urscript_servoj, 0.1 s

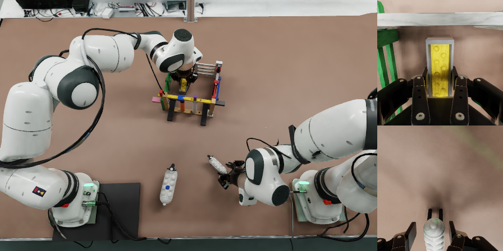R joints 42 10 38 -156 -113 155 -38, 70 -128 44, 36 34 -87, -71 70 -1, 52. L joints -26 51 -21 -84 24 131 -46, 527 49 25, 0 1 -100, -16 -99 -1, 39. Camera -85 30 1055, 34 0 -94, -1 -100 0
servoj([0.7352, 0.1729, 0.6569, -2.7145, -1.9690, 2.7095, -0.6635]) # right
rq_move(104) # right
servoj([-0.4528, 0.8974, -0.3746, -1.4687, 0.4117, 2.2817, -0.8109]) # left
rq_move(143) # left

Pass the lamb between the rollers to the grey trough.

servoj([0.7321, 0.1880, 0.6540, -2.7086, -1.9910, 2.7045, -0.6462]) # right
servoj([-0.4528, 0.8974, -0.3746, -1.4687, 0.4107, 2.2817, -0.8109]) # left
rq_move(255) # left
